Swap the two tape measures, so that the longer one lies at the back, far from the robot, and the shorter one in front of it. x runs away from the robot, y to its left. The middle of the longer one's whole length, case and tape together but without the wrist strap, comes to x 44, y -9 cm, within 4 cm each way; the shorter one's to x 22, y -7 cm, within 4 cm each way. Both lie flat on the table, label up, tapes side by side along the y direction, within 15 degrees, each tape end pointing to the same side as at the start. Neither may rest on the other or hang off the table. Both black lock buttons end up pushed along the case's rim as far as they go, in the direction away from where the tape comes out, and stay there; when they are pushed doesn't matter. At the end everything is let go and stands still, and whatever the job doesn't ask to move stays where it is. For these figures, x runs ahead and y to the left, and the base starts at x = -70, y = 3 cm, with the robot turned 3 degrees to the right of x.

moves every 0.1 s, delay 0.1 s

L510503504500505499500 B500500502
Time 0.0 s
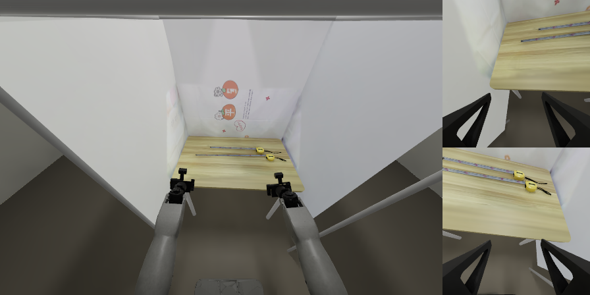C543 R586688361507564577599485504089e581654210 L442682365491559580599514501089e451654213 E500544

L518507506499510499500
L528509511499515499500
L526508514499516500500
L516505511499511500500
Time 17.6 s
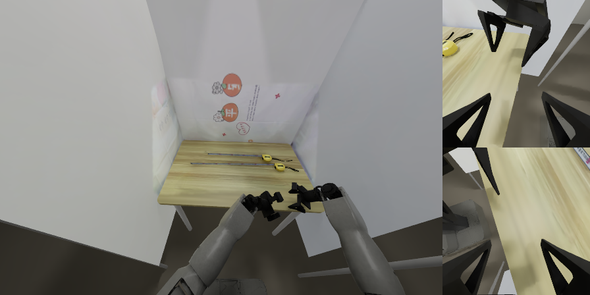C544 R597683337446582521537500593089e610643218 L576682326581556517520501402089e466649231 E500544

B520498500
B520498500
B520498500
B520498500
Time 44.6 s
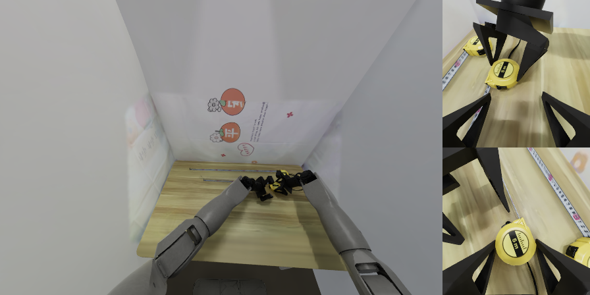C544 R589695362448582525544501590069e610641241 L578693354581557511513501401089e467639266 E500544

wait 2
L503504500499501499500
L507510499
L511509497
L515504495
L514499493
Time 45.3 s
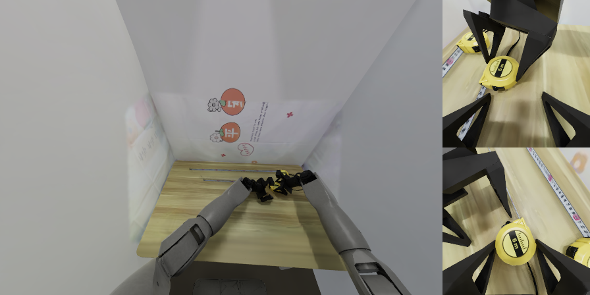C544 R589695363448582525544501590069e610641241 L580697354581557510513500401089e469638266 E500544

L512497492
R499498499 L507498487
R499498499 L507498483
R499498499 L507497480
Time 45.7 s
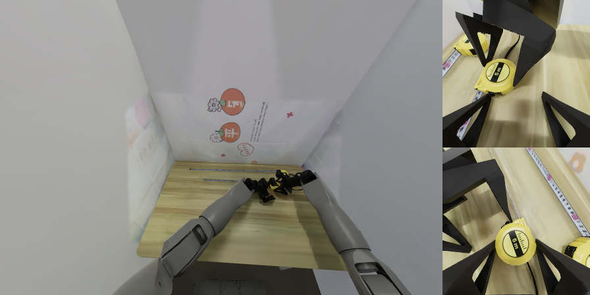C544 R590695363448582525544500590069e610641241 L582697353580558513514502401089e471639265 E500544

R499498499 L508497477
R499498499 L508497477
R499498499 L509498478
L509498481
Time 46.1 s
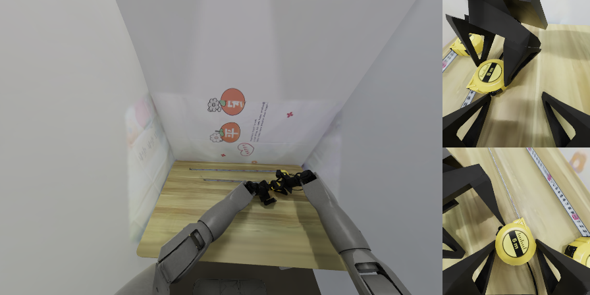C544 R590695363448582525544501590069e610641241 L582696350580558514515503401089e469641262 E500544

L509497481498503499500e496500497
L509497481497503499500e496499499
R500498501 L508497482497504498500
R500498502 L508497483497504498500
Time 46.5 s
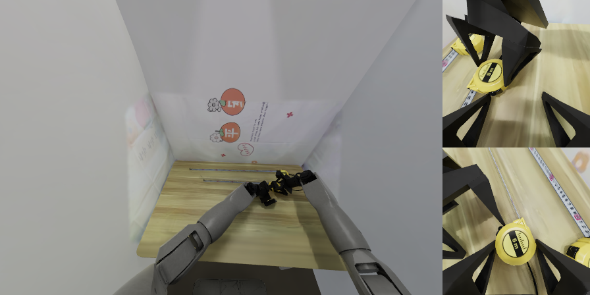C544 R589695362448582524543501590069e610641241 L582697349579558516517504402089e467641262 E500544

R500498502 L508497483497504498500
R500498502 L500496485497504498500
R500498502 L494494486497504498500
R501499502 L495495486497504498500
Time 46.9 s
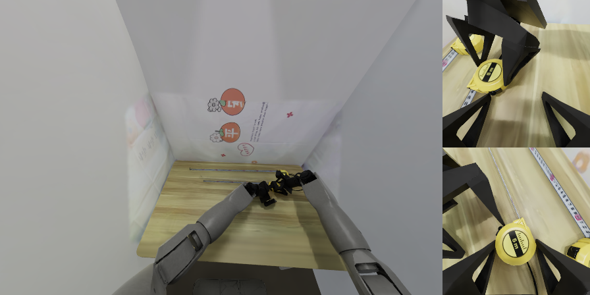C544 R589695362448582524543501590069e610642241 L581696348580558515516503401089e466641262 E500544

R501498503 L491488492498503499500
R501498502 L486481499
R501498501 L487484503
R501498501 L489497504
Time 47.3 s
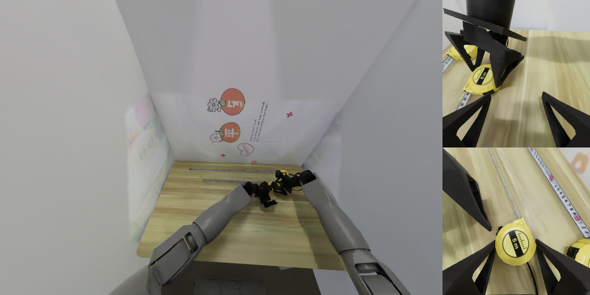C544 R589695362448582524543501590069e610642241 L580690345582556510511502401089e462641261 E500544

R502498501 L494502500
R502498501 L497501498
R501498501 L498500498
L498501499
L498500500
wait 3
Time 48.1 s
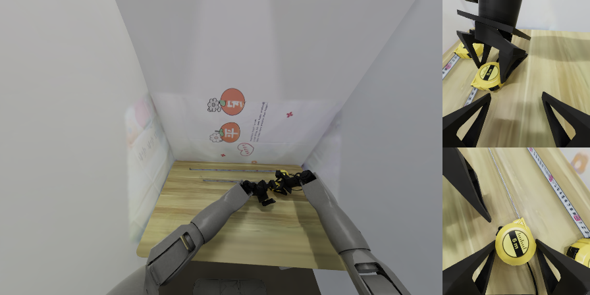C544 R589695362448582524543501590069e610642241 L578690346582557511512501401089e460641261 E500544

hold
hold
hold
L500498500
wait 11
R500491496500499500490 L491487498
R499484492 L481476496
R496486481500497500490 L474469494
R494487474500496501490 L470473495
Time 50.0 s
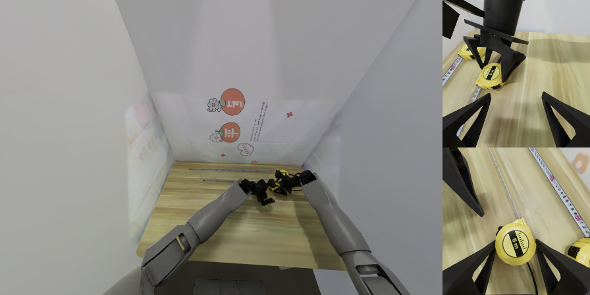C544 R588694361449582524543500590069e610642239 L574684344582557510512501401089e456642261 E500544

R496491474500497502490 L475480493
R494493470500497502490 L479483491
R492493466500497501490 L482485490
R491492468500497501490 L485486491
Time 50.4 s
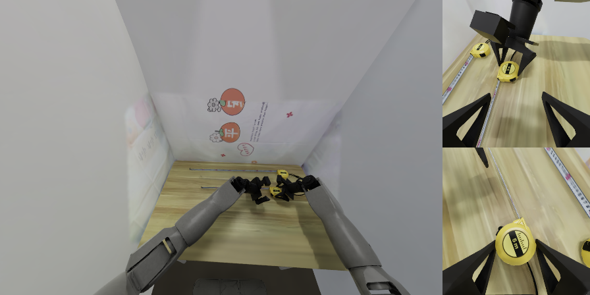C544 R586693349448583523540500592069e613643229 L565676341582557510512501401089e445642258 E500544

R492495472499498502490 L491493496
R494496477 L496498498
R494494482500498502490
R495493485 L501498499
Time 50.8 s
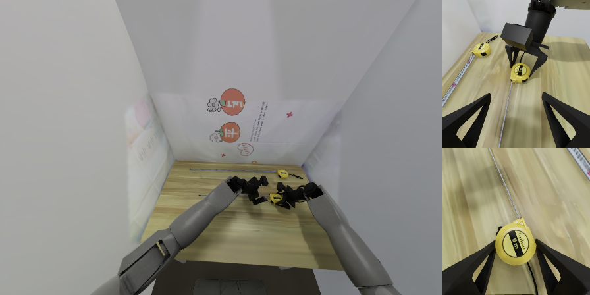C544 R585694340448583521539501592069e614644221 L562675341581557511512501401089e442642257 E500544

R496493489 L502497499
R497495493 L502497499
R497497496 L501498500
R497498497
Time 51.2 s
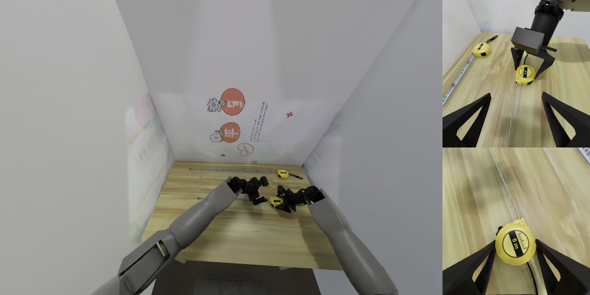C544 R584695336447583520539502592069e614644217 L562675341581557510512501401089e442642257 E500544

R497500496
R497501495
R497501495
R497499496
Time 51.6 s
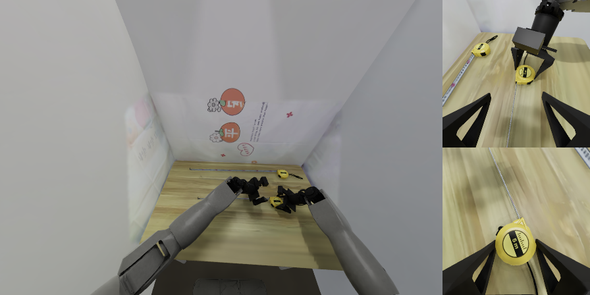C544 R584695336447582522538500592069e614644216 L562675340581557510512501401089e442642257 E500544

R498498496
R498498496 L500498500
R498498496 L500498500
R498498497
R499498497
R499498498
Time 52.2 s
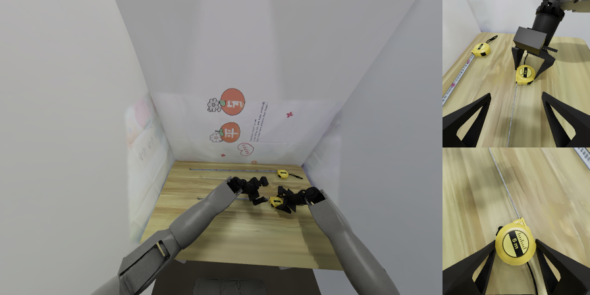C544 R584695336447582522538500592069e614644216 L562675340581557510512501401089e442642257 E500544

R499499498
hold
hold
L500498500
hold
hold
hold
hold
hold
hold
R500498500
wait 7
R500498501500500500522
R500498501500500500522
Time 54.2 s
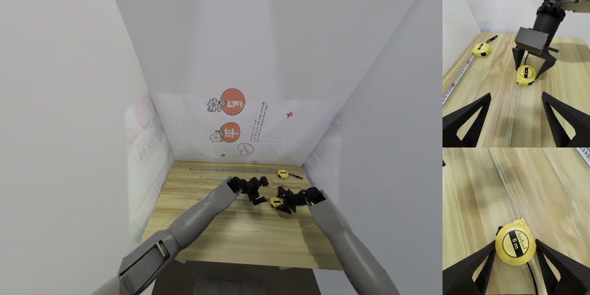C544 R584695336447582521538501593069e614644216 L562675340581557510512501401089e442642257 E500544

R500498500500500500520
R501497503
R501496504
R501496503
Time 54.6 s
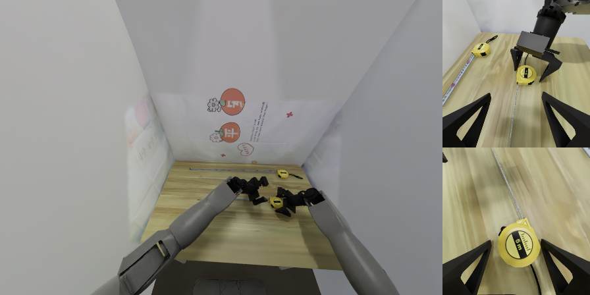C544 R583696334446582520537502593089e614644215 L562675340581557510512501401089e442642257 E500544

R501497502
R502489501
R503481501
R505470500
R507464500
R509462501
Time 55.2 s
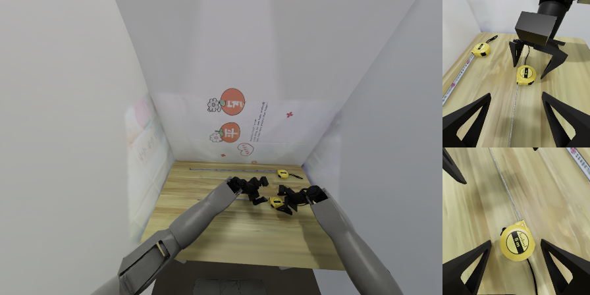C544 R584689335446582521538502593089e616643215 L562675340581557510512501401089e442642257 E500544

R508465502
R504479501
R501491501
R500497500
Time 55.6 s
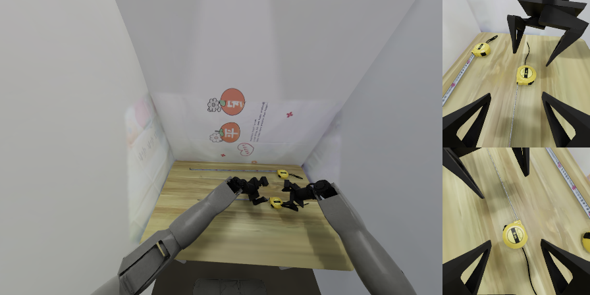C544 R586679335446582521538501593089e620641216 L562675340581557510512501401089e442642257 E500544

hold
hold
hold
hold
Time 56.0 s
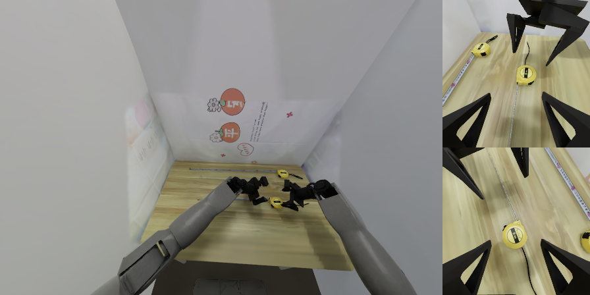C544 R586678335446582521538501593089e620641216 L562675340581557510512501401089e442642257 E500544

hold
R500498500
hold
hold
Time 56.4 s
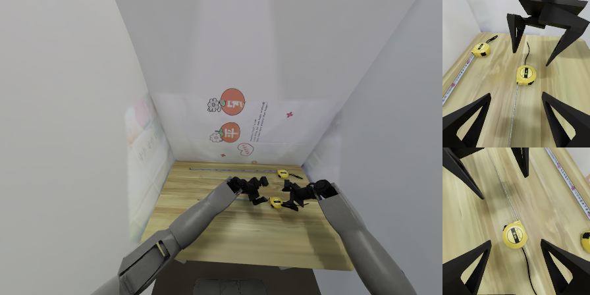C544 R586678335446582521538501593089e620641216 L562675340581557510512501401089e442642257 E500544

hold
hold
R500498500
hold
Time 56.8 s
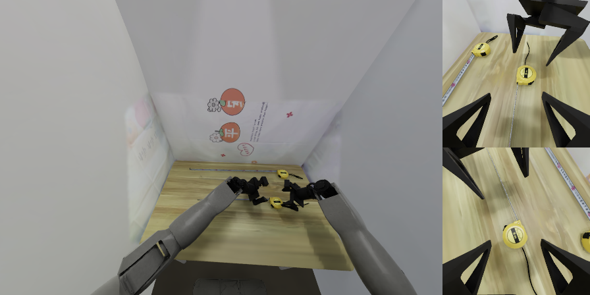C544 R586678335446582521538501593089e620641216 L562675340581557510512501401089e442642257 E500544

hold
hold
hold
hold
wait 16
done
